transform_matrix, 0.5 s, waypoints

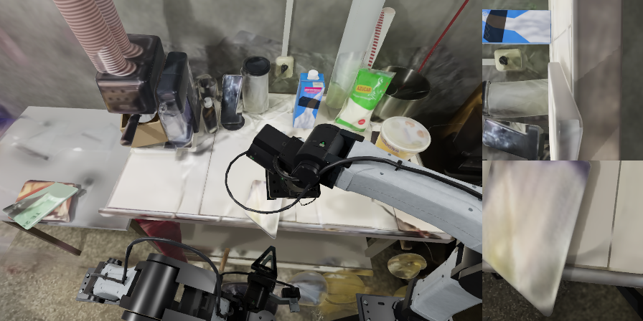R 223 -62 350, 38 4 -92, 12 -99 0, 63. L 109 -36 166, 95 -32 -8, -8 -1 -100, 62. Camera -77 -1 868, 58 9 -81, 9 -99 -4
right matrix: 0.918 0.119 0.379 0.223 0.111 -0.993 0.044 -0.062 0.381 0.001 -0.925 0.350; gripper: 0.063
left matrix: -0.316 -0.081 0.945 0.109 -0.948 -0.006 -0.317 -0.036 0.031 -0.997 -0.075 0.166; gripper: 0.062

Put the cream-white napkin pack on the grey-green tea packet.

right matrix: 0.900 0.154 0.408 0.199 0.139 -0.988 0.067 -0.071 0.414 -0.003 -0.910 0.378; gripper: 0.062
left matrix: -0.269 -0.045 0.962 0.111 -0.963 0.031 -0.268 -0.033 -0.018 -0.998 -0.052 0.162; gripper: 0.063
